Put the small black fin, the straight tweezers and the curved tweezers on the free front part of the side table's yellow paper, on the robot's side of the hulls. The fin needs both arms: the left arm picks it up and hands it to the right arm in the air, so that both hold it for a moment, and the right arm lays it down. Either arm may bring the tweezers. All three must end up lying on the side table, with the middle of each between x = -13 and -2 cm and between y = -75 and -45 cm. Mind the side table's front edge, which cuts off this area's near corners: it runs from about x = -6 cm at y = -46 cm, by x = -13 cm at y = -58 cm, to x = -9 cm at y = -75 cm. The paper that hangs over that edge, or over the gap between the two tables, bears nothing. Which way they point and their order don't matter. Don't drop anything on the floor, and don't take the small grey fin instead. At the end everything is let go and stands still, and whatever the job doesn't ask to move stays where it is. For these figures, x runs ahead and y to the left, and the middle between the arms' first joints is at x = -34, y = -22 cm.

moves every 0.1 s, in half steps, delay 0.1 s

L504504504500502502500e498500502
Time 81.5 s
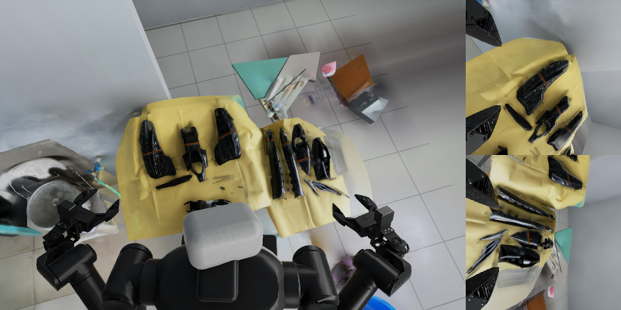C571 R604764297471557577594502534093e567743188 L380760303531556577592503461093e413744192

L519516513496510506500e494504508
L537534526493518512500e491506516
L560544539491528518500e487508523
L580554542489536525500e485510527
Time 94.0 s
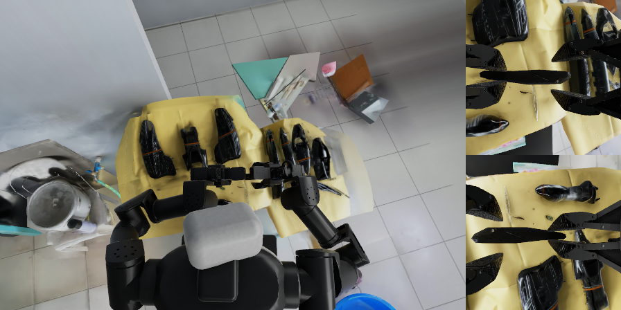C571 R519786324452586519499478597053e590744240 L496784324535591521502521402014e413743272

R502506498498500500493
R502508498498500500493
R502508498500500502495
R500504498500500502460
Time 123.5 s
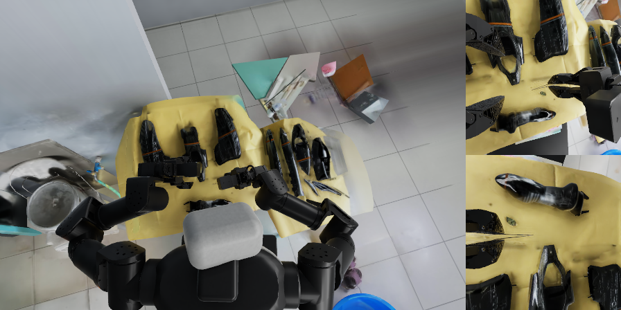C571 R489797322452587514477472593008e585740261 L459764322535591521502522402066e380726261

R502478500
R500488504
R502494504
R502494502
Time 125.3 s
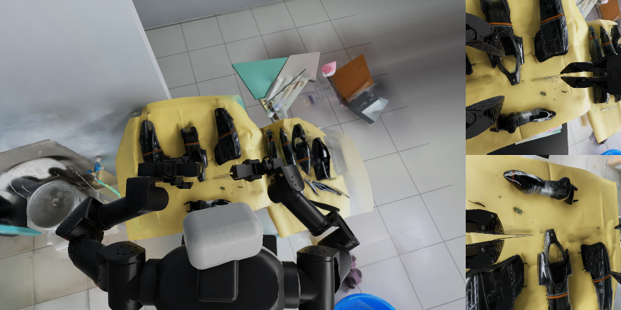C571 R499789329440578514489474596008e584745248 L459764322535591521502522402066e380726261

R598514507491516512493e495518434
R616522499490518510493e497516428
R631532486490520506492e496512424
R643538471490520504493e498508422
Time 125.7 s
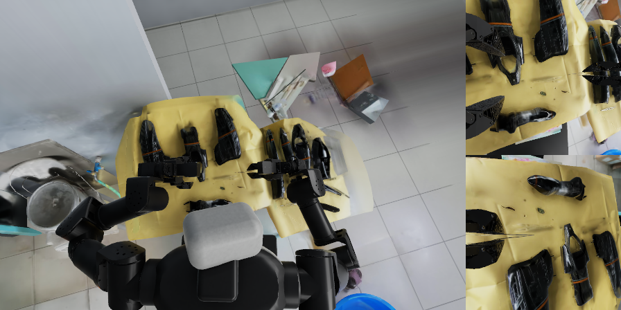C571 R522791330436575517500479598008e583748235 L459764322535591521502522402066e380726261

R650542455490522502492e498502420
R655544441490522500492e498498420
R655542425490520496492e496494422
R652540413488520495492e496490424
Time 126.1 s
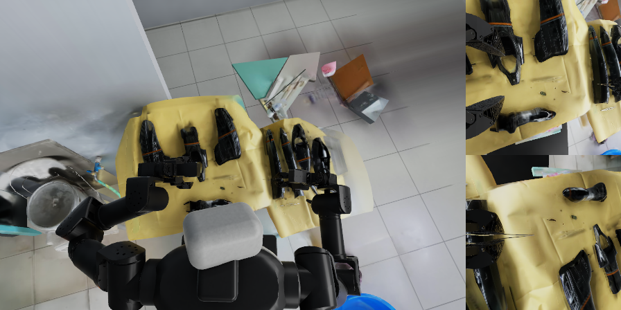C571 R552799319438576521513484598008e583748220 L459764322535591521502522402066e380726261

R644536405488520493492e497486428
R632530402490518492492e497484434
R614524405490514492492e497484440
R598518411490512492492e498484450
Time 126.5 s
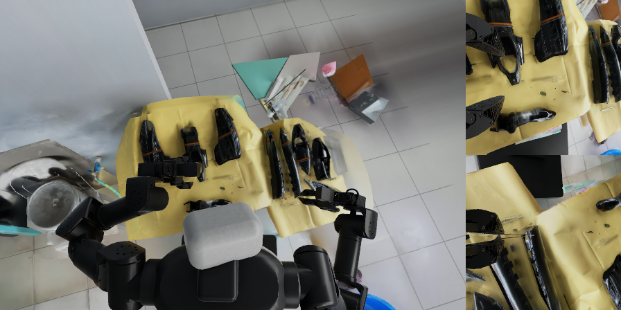C571 R578804300445581522523490597008e583746208 L459764322535591521502522402066e380726261

R577512424492510492492e496486458
R555508439494508494492e496488468
R532506462496504498492e497492480
R513504481e498496492
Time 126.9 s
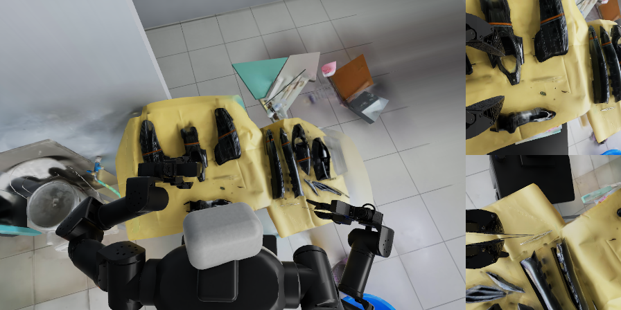C571 R590806289450584521527492596008e582744201 L459764322535591521502522402066e380726261

R502502494
R500502496
R500502496
R498502496
R498502496
R500502496
hold
R498514500
R496524502
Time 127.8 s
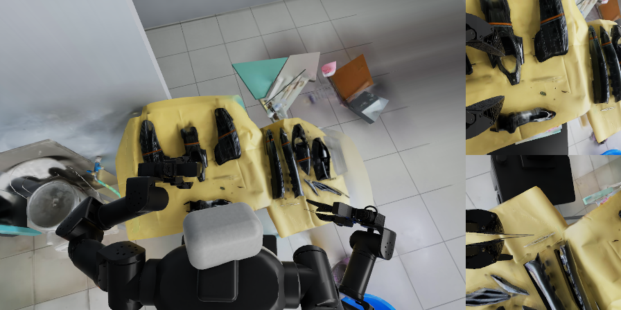C571 R591807288449584521528493596008e583743201 L459764322535591521502522402066e380726261

R496530504e524484493
R496528506e530480493
R496532496
R494532500
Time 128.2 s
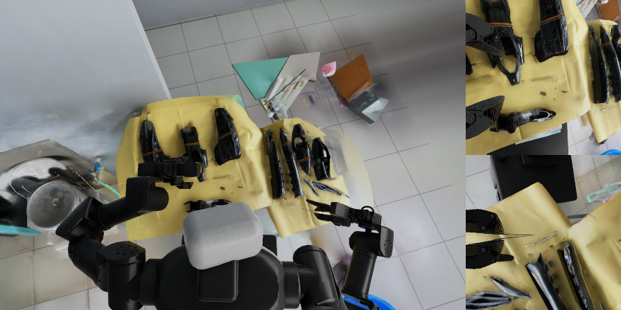C571 R590813289449584521528493596008e586741201 L459764322535591521502522402066e380726261

R496530504
R496528506e512494505
R496528506e512494505
R496528500
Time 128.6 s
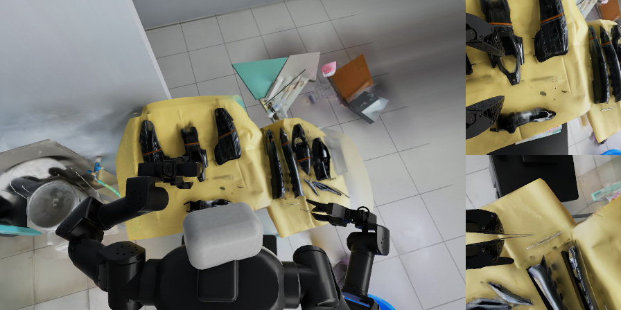C571 R589818289449584521528493596008e587742202 L459764322535591521502522402066e380726261

R496530504
R498528508
R498528506
R498518504
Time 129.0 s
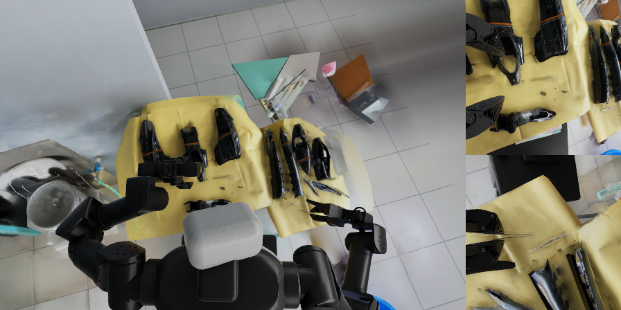C571 R588824289449584521528493596008e587742204 L459764322535591521502522402066e380726261

R498508504
R500504506
R500504506502500498518
R500502504502500498518
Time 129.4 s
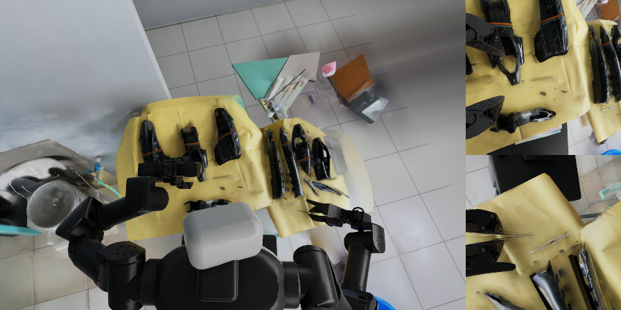C571 R588826290450584521528493596010e587742205 L459764322535591521502522402066e380726261

R498500502500500500515
R500500502500500500507
hold
hold
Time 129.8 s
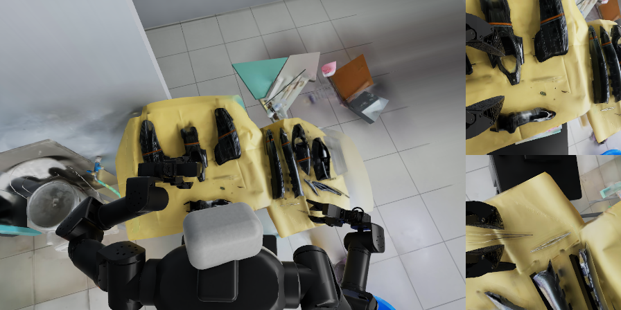C571 R588826290450584521528493596025e587742204 L459764322535591521502522402066e380726261

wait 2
R502488500
R504476498
R504472496
R504472494500500500520
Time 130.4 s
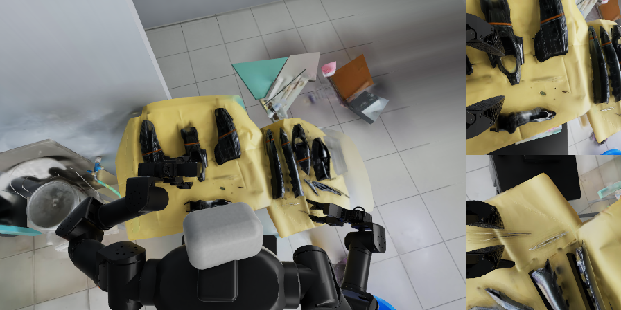C571 R589822290450584521528492596026e587742203 L459764322535591521502522402066e380726261

R504472494500500500520
R504470494500500500515
R504470494500500500505
R504470494
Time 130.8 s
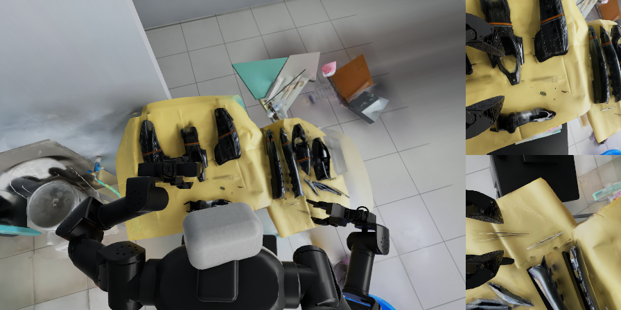C571 R589816289450584521528492596045e588741201 L459764322535591521502522402066e380726261

R504472494
R504472494
R502478494e517480485
R502478496500500500509e519478485
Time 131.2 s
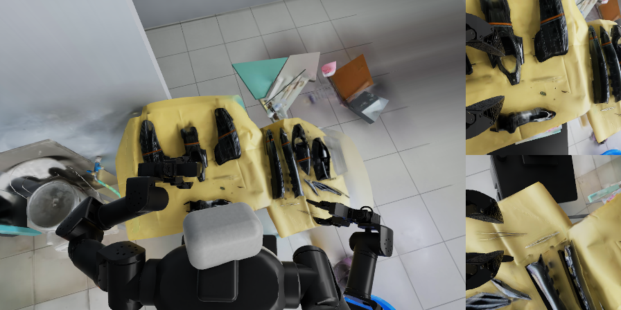C571 R590811289450584522528492596045e588739199 L459764322535591521502522402066e380726261

R504476492498500500509
R504472492498500500507
R502480496
R500492498e512486493
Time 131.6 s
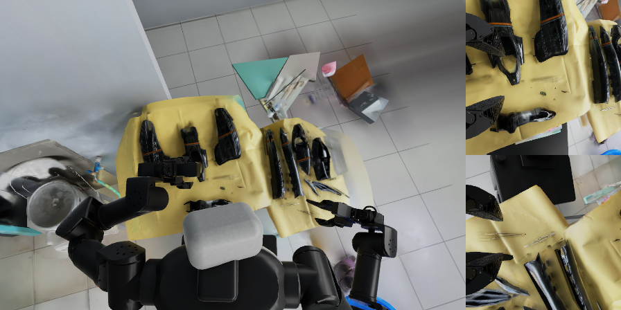C571 R591806288450584521528492596053e591736197 L459764322535591521502522402066e380726261

Re510488494
R500502494
R498502496
hold
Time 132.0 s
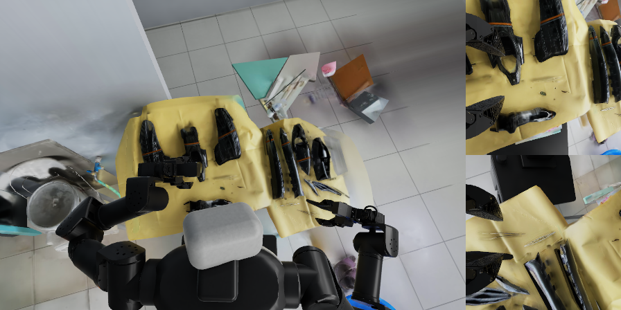C571 R591806288450584521528493596053e592735197 L459764322535591521502522402066e380726261

hold
hold
hold
hold
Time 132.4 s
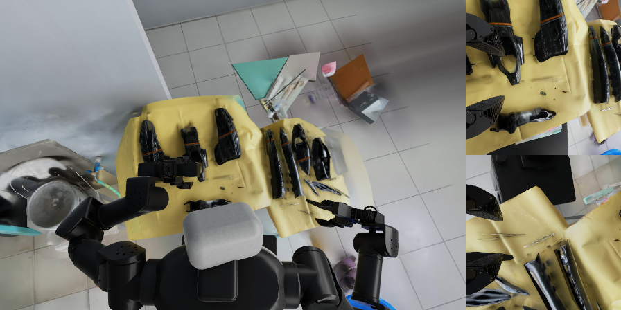C571 R591806288450584521528493596053e592735197 L459764322535591521502522402066e380726261

hold
hold
hold
hold
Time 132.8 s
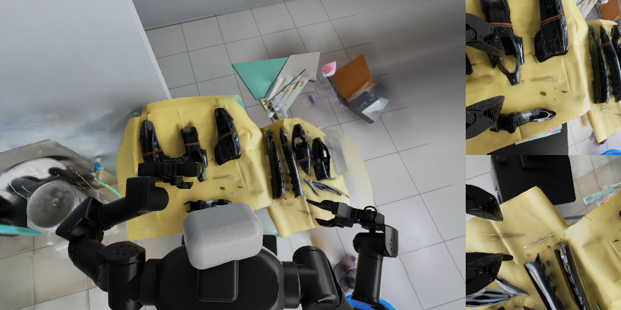C571 R591806288450584521528493596053e592735197 L459764322535591521502522402066e380726261

hold
hold
hold
hold
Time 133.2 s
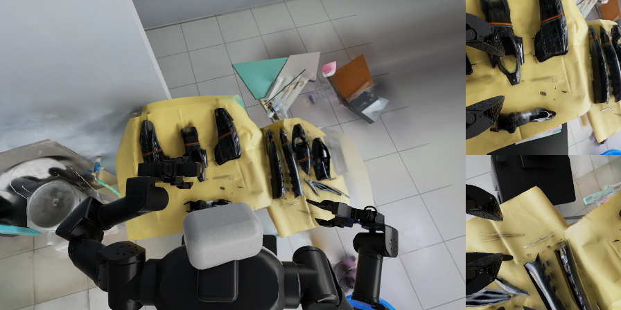C571 R591806288450584521528493596053e592735197 L459764322535591521502522402066e380726261

done
